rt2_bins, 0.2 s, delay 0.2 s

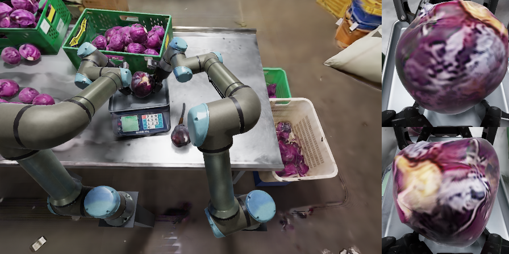R 611 187 161, -7 53 -85, 99 13 -1, 74. L 591 285 162, 6 -46 -89, -99 -13 0, 74. Camera -118 -44 1032, 48 1 -87, 3 -100 0

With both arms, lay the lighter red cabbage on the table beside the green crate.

0 128 128 129 128 128 128 40 128 128 129 128 128 128 39
